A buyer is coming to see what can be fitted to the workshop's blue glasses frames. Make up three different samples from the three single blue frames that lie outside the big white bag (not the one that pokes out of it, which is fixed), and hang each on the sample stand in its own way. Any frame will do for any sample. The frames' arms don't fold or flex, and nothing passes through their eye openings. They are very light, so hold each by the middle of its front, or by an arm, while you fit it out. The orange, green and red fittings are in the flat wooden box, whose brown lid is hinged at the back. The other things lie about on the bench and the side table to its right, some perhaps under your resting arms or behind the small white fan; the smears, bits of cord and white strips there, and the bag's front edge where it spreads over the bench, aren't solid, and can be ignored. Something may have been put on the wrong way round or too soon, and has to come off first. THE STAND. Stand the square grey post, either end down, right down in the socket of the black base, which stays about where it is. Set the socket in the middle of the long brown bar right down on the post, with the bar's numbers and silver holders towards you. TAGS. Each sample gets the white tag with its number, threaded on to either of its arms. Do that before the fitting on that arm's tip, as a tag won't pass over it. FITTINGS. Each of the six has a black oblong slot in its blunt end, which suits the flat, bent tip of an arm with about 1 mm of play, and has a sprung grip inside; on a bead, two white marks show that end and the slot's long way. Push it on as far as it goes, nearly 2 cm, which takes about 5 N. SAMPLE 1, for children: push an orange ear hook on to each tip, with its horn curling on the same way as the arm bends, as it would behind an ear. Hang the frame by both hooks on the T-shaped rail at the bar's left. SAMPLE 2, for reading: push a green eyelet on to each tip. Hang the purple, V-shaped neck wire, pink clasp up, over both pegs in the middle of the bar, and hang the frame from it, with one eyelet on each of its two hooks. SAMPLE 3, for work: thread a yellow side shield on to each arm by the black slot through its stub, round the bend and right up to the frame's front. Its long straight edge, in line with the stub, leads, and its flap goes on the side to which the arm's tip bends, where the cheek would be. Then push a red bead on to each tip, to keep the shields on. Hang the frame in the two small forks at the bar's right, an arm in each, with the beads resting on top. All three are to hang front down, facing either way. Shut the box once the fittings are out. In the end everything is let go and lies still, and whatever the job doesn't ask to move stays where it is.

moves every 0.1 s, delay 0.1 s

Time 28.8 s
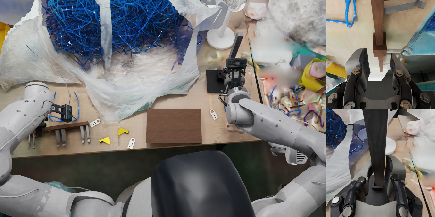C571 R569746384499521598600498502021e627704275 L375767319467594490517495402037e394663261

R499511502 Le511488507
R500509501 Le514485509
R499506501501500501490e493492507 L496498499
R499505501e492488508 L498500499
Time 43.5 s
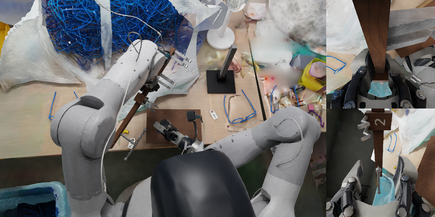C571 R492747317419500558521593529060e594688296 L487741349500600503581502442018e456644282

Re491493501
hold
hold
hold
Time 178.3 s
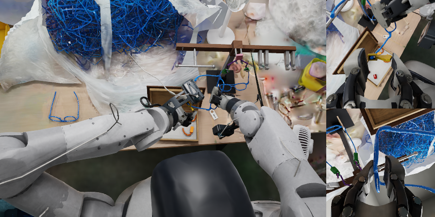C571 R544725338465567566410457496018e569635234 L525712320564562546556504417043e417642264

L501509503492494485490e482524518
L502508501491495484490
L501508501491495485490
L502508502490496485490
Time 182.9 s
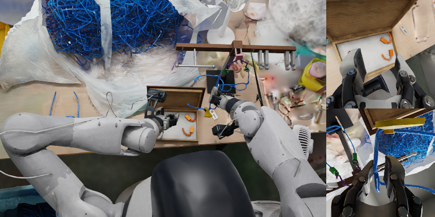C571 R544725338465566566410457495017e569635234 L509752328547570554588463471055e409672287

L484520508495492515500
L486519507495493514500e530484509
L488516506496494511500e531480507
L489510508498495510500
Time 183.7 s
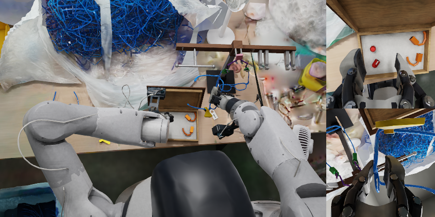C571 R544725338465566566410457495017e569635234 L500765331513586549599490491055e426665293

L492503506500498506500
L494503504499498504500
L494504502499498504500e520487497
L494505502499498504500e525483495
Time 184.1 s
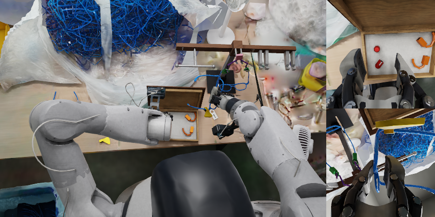C571 R544725338465566566410457495017e569635234 L498767332507588547600495494055e434660293

L494502504500499504500
L496500503
L498499501e506495498
Le505495498
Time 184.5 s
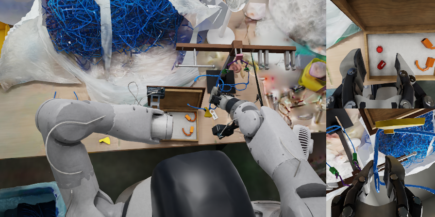C571 R544725338465566566410457495017e569635234 L497768333503588547600499495055e439657292

L499499501
hold
hold
hold
L498513501501501501474
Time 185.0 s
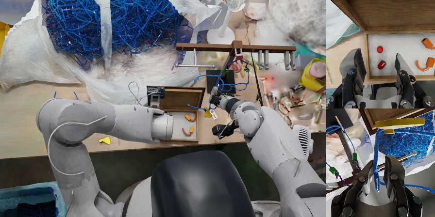C571 R544725338465566566410457495017e569635234 L496768333503588547600499495055e441656292

L498523501501502501474
L497527498499502500484
L498522499e512507506
L498517499e514503503
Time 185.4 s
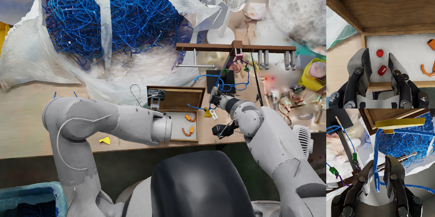C571 R544725338465566566410457495017e569635234 L496775334505588548600499493030e443660295

L498513500
L498511500
L499510498
L499509498
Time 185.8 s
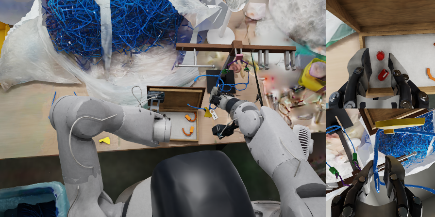C571 R544725338465566566410457495017e569635234 L496780334504588548600499493030e446661296

L499508499
L499507499
L500507499
L500508499
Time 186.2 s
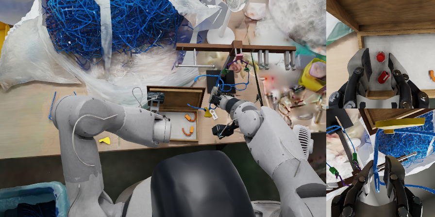C571 R544725338465566566410457495017e569635234 L496782334504588548600499493030e447663297

L499505499
L499503499
hold
hold
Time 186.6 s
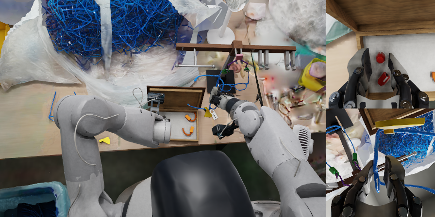C571 R544725338465566566410457495017e569635234 L496784334504588548600499493030e447664298

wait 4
L500500500500501501470
L500500500500501501470
L500500500500500500483
L499499500500500500484
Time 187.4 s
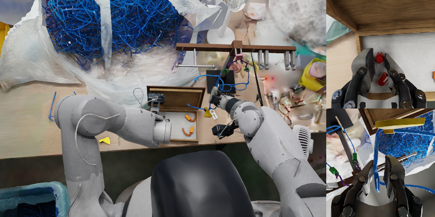C571 R544725338465566566410457495017e569635234 L496784334504588548600500492017e447664297

L499500500500500500484
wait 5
L500484500
L500469500
L501460503
L501472502
L502472501501498497490
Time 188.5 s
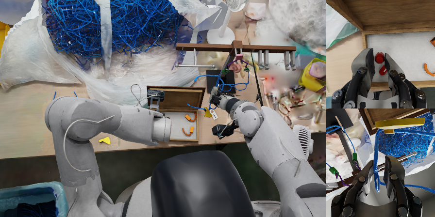C571 R544725338465566566410457495017e569635234 L496774333504588547600500492017e444657293

L502467499501496496490
L503460501503496495490e487476478
L503473500502498496490e495482483
L503472500502497495490
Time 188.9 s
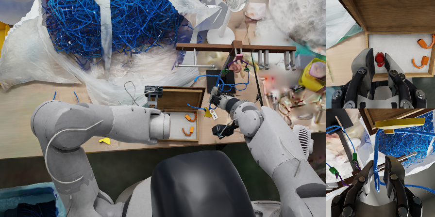C571 R544725338465566566410457495017e569635234 L496762333506587548600494497017e440650287

L502467499502494493490
L504460500503493491490
L503473499502496494490
R496503500500504498490 L503472499502496495490
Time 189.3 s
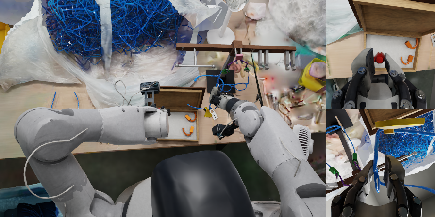C571 R544725338465566566410457495017e569635234 L497751332511585551599485505017e434645280

R492506501501507496490 L503467498502494493490e489487478
R488509499501507495490e492501500 L505459500504494491490e486486474
R492506499501504497490e502500502 L503472500503496495490
R490506498501504498490 L503472500502496495490
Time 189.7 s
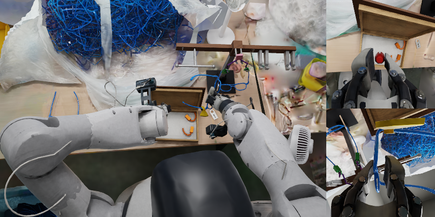C571 R542727339475567570408462503017e565635234 L498739332515583554596475512017e429641272

R491508500501507497490 L503467498502494493490
R487510499500507496490 L504459499503494491490
R491507499500504497490e503500508 L503472499503497494490
R491506500501504497490e507500510 L503474499503496495490e496492481
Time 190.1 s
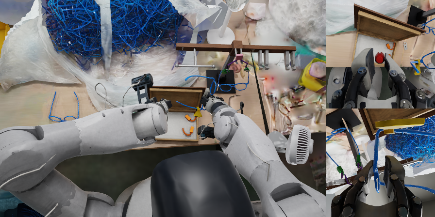C571 R538730339485567573407465512017e561636235 L499727331518580557592466519017e425638266

R491507500501506498490 L503473497501495494490e497491479
R489507499500504498490 L503470500503496494490
R492505500500503498490e501501510 L501475501502496495490
R494504500501503498490e507501512 L502480500502497496490
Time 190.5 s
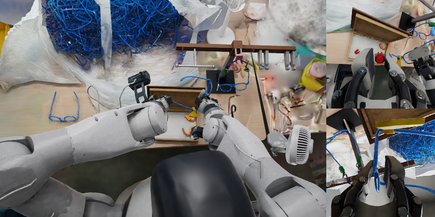C571 R536732339492566575407469518017e561636238 L500717330520578559588459524017e423636260

R494503499 L502486500502498498490
R496502499 L503497500
L504503501
Re511500507 L505506501e510495499
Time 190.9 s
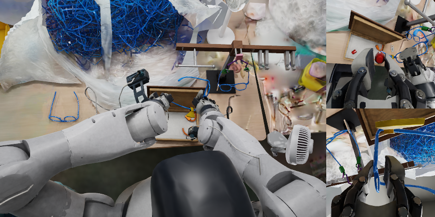C571 R534733339495566575407470520017e563636241 L500714331521576561586456526017e423635257

Re513500507 L504507500e509496499
L502505501500500500490
L503503501
L503505501
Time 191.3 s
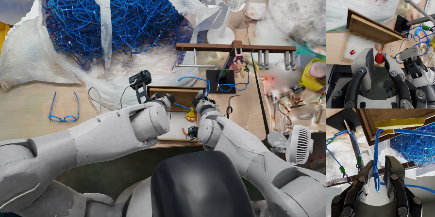C571 R534733339495566575407469520017e566636242 L502716331521576561586455525017e426634258

L503505500
L501503500
Re505500503
Re505500503
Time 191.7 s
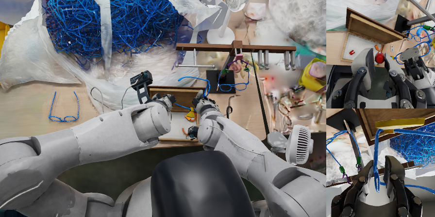C571 R534733339495566575407469520017e566636242 L502717331521576561586456525017e427634259

hold
hold
hold
L503503499500499499490
L505506498500497499490
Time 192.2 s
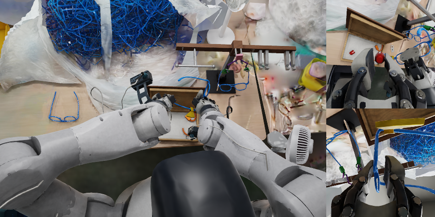C571 R534733339495566575407469520017e567636243 L503718332521576561586455526017e427634259

L504508498
L504507499
L504509500498502497490
L504510500496503495490
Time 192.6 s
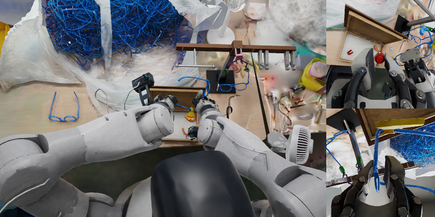C571 R534733339495566575407469520017e567636243 L504720331521576562585454527017e430634261

L502507500496501496490
L502506500498501497490
L503506500498502497490
L503506500498501496490
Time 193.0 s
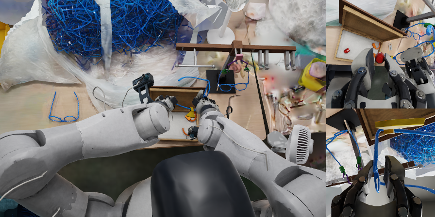C571 R534733339495566575407470520017e567636243 L505723332526577559583451527017e427636263

L503506500498501496490
L502506500499501497490
L502506500
L501504500
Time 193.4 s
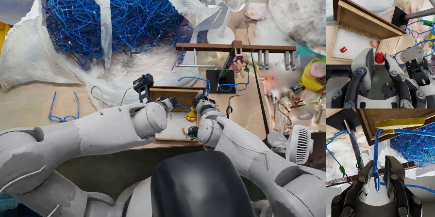C571 R534733339495566575407470520017e567636243 L506726332531577556581448526017e426638266

L500502499e497503503
Le497503502
hold
hold
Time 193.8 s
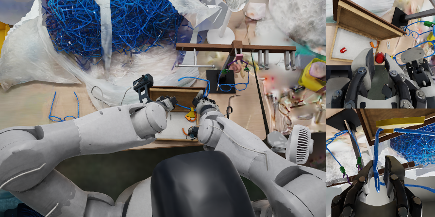C571 R535733339495566575407470520017e567636243 L506726332531576557581448526017e425639267

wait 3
L501500499500500499514
L501500499500500499514
L496489491500500500511
R503501500 L490476485
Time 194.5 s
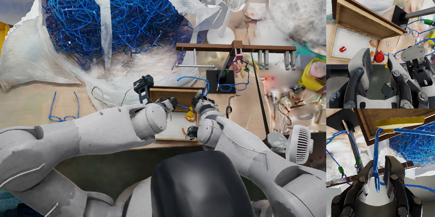C571 R534732339494565575407469519017e567636243 L507726331532577556581447526027e425639267

R503501500 L484473482499500501500
R502501500 L479478480497500501500
R502501500 L485485488
R502501499 L482499493497499502500
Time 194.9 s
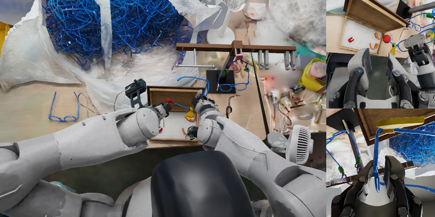C571 R534732339494565575407469520017e567636243 L501719323530580552582450528029e416639257

R502501500 L473512492494499505500
L468515492493498505500
L479509496495499503500
L480511498496499503500
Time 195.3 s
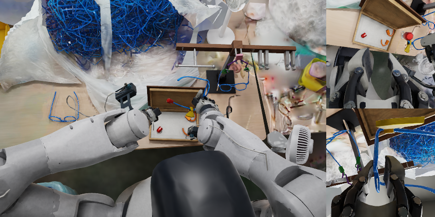C571 R534732339494565575407469520017e567636243 L491723319526585546584457532029e410642254

L474517496494499504500e495501493
L470522494492499504500e496500492
L479512499496498503500
L480513499496498503500
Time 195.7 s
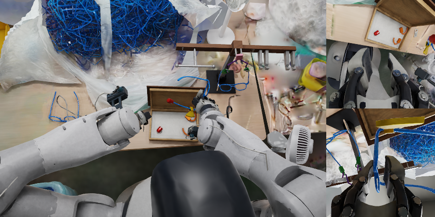C571 R534732339494565575407469520017e567636243 L481730316521590537586465536029e407643252

L475518497495499504500
L471523495493499504500e502497496
L481516497495499503500e511489494
L478515500496498504500
